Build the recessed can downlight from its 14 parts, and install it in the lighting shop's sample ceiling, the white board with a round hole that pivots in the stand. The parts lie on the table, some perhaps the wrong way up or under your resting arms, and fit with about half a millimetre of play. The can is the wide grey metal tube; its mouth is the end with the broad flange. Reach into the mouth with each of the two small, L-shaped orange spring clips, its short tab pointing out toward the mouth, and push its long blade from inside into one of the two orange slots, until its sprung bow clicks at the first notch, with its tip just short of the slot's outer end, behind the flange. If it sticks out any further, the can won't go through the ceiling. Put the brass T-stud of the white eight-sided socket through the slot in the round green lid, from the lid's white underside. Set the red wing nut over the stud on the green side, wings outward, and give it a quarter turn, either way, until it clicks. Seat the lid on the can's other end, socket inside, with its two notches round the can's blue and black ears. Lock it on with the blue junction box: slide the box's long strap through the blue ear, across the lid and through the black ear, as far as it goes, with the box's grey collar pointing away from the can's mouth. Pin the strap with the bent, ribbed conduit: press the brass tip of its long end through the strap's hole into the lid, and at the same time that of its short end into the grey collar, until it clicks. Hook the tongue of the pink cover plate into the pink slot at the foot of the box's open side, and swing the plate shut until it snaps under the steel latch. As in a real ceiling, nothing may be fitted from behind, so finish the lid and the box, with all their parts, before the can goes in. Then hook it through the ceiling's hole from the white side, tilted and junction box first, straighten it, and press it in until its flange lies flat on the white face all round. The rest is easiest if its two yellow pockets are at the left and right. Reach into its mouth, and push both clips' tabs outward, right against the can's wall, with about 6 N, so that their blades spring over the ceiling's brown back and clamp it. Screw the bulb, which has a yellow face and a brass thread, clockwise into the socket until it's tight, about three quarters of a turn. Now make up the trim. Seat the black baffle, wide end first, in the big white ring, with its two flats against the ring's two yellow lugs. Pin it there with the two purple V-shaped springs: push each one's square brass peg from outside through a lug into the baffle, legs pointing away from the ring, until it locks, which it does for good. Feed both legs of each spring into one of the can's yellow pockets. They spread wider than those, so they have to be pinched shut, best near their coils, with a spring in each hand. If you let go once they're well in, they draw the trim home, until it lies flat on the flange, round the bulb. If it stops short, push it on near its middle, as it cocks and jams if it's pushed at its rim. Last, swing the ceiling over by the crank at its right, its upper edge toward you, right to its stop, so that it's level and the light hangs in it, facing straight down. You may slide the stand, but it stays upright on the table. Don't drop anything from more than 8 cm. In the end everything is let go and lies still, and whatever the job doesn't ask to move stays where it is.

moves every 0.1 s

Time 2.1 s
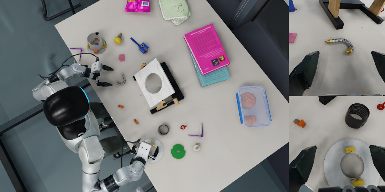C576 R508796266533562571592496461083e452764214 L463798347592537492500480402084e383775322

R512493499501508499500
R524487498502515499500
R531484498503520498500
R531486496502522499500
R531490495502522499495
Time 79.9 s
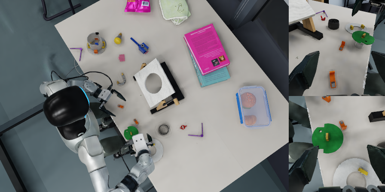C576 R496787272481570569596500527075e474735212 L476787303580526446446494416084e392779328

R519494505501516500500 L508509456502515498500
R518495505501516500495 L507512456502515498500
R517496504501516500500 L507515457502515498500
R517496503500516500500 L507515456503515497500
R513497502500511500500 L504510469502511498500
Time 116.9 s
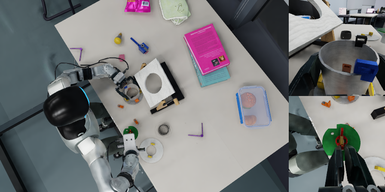C576 R487787273494570572600500509003e477715221 L492791323573500432432502427071e414779342

hold
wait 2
R511483512503500499498
R522467524507500499498
R529459538510499500498
R527462544510498502498
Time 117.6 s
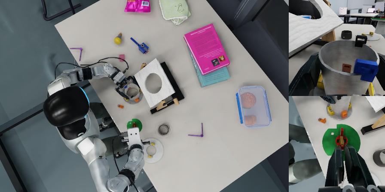C576 R493777282491563577599499512003e477715222 L492791324574500432432502426071e414779342

R521470543507496502498
R516476540504495501498
R513480537503494500498
R511486523501497499498
R508488522500495499498
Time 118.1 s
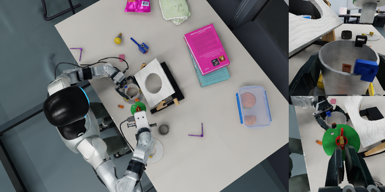C576 R497769298482557580598502521003e486728221 L492791324574500432432502426071e414779342

R505488529499493498498
R503486538500490498498
R506492522498495498498
R502497521496494498498
R497497528496491496498
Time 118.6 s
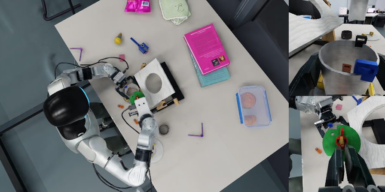C576 R495766312469559575593502537003e497737234 L492791324574500432432502426071e414779342

R494495533497489496498
R495503528494490494498
R492507525493490493498
R493507521494492493498
R498510514496496495498
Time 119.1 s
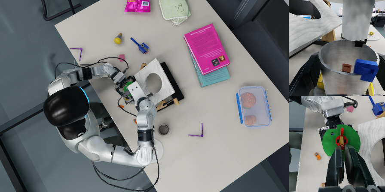C576 R489770323461568562585501553003e503739250 L492791324574500432432502426071e414779342

R501511510499498496498
R501508508500499497498
R502505507502499497498
R503503505503500498498
R504501505503501498498
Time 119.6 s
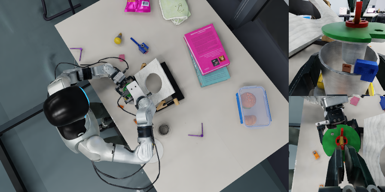C576 R488777324460571558584502555003e503741253 L492791324574500432432502426071e414779342

R503499506503501498498
R503499506504500498498e499508502
R503500505504500499498e499509501
R504497506504501498498
R504494506503501498498
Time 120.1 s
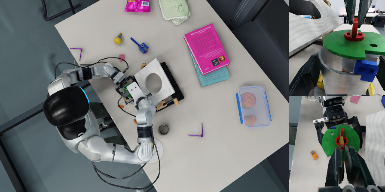C576 R488779324460570559584501555003e502744253 L492791324574500433433502426071e414779342

R504494505503501498498
R504494504
R504493504
R504493504
R504494504
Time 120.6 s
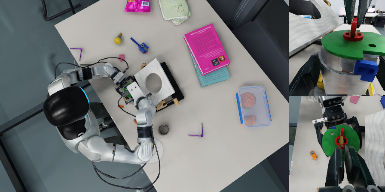C576 R488779324461570559584500554003e502744253 L492791324574500433433502426071e414779342

R503494504
R502494503
R501496502
R500497501
hold
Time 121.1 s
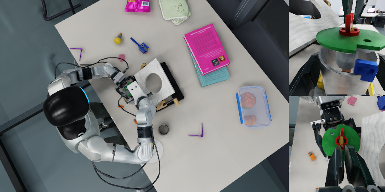C576 R489778325462570561584499554003e502744253 L492791324574500433433502426071e414779342

hold
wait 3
R499500501498498499498
R499499502497496498498
R499501501497497499498
R500504499
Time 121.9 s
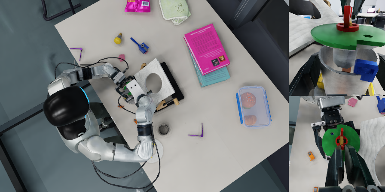C576 R489777326462571559582497556003e503743255 L492791324574500433433502426071e414779342

R500504499
R500503499
R500503499
R500503499
R500502499
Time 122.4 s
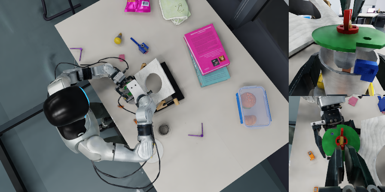C576 R489777326462571559583498556003e503743255 L492791324574500433433502426071e414779342

hold
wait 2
R499501500502500502498
R499501500504500503498
R500499500506500503498
R502497501506500503498
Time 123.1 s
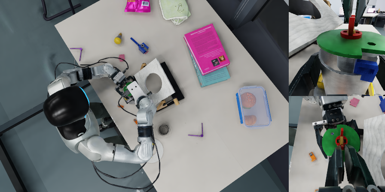C576 R488779325459568561583500557003e502745253 L492791324574500433433502426071e414779342

R502498501506500503498
R501498501506500503498
R501499500505500502498
R501500501503500500498
R501501501
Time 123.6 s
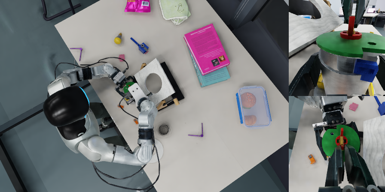C576 R488779325456563564582499557003e502747251 L492791324574500433433502426071e414779342

R501503500
R501502499
R502502498
R502502497
R503502497
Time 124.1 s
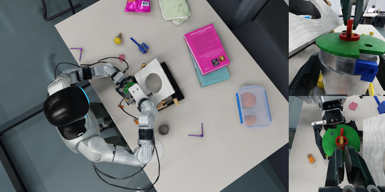C576 R489780325457563564582499557003e501747251 L492791324574500433433502426071e414779342

R502500498498500499498
R501500499496500498498
R501501500494501496498
R499502500494501496498
R498504500494500496498
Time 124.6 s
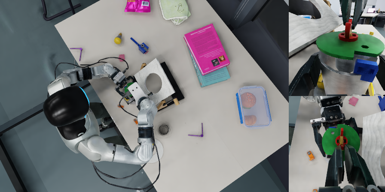C576 R489780325460569560582498557003e502745253 L492791324574500433433502426071e414779342

R498505501495500497498
R499506501497500498498
R499506501
R499506501
R499507501
